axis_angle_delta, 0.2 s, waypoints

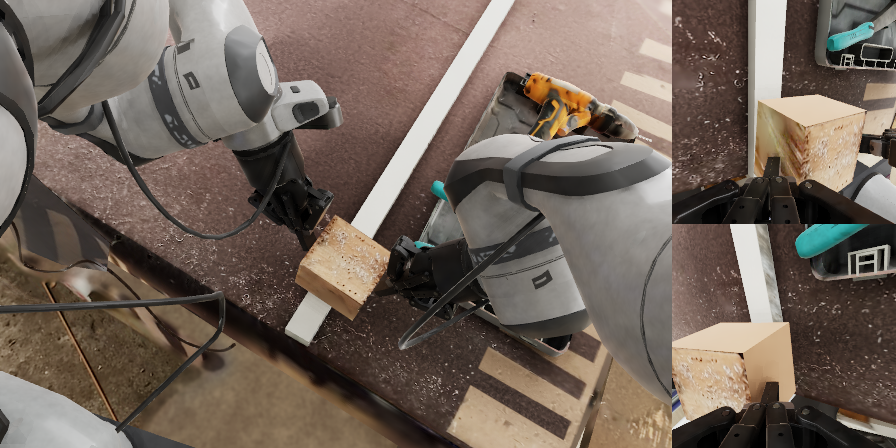R 331 -48 116, -3 56 -83, -32 -79 -53, 0. L 360 72 125, -26 -50 -83, -11 -84 54, 0. Camera 5 5 847, 48 5 -88, 29 -95 11

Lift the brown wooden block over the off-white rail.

right position: -0.2 -1.8 1.8; rotation: 0.57 -0.55 0.61 3.8
left position: -1.3 -6.3 0.9; rotation: -0.64 0.37 0.67 3.0
